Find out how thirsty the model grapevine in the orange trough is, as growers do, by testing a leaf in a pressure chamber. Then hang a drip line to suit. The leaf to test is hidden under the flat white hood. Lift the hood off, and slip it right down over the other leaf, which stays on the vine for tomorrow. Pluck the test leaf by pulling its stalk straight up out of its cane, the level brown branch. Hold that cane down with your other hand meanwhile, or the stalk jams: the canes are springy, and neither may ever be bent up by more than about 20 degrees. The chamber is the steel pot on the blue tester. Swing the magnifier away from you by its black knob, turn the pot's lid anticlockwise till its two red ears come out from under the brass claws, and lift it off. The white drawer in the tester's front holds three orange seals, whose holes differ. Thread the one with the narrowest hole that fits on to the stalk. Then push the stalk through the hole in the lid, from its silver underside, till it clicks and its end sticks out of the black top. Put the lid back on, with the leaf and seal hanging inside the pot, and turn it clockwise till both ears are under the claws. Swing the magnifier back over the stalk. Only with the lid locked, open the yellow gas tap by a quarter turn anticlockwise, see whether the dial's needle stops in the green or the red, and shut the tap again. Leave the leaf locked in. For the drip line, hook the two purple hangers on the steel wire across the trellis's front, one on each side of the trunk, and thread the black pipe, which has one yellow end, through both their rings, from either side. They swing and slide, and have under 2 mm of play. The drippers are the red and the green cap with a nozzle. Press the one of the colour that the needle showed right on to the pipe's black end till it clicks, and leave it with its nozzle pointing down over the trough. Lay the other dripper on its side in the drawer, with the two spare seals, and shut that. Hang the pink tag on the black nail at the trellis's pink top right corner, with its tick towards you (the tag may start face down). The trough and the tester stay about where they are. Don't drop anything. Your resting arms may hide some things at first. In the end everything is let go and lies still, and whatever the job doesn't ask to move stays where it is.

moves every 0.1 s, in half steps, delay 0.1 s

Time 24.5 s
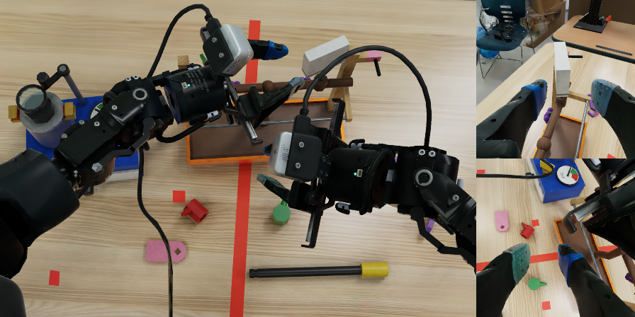C571 R501668306425559529522481596024e576630251 L513663336592515537538496408042e431641276

R491494559490518504500 L447450529502492500460
R487490567490518506500 L444444533502490502473
R489490567490518506500e476500543 L455434526504494498493
R489490567490520504500e474498543 L463426522506498496500
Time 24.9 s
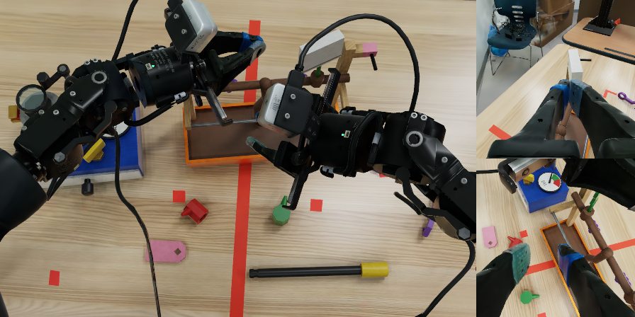C571 R499666317426558534534489593024e572632258 L503656341589515543544495410000e425638275

R489494565490518502500 L463430520506498498500
R483498561490516504500 L455432524506494498500
R483498563490516504500 L457432524504494498500
R481500561490514504500 L459434524504496498500
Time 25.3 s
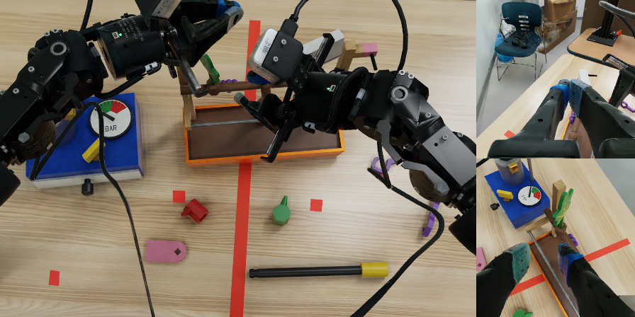C571 R495664330428557538545497589024e566632266 L495644345589512544545495411000e421633275

R490500539494510502500 L453440530506494496500
R501502514 L446448539508490494500
R504502504 L452462534506490496500
R504502504 L454482540506490496500
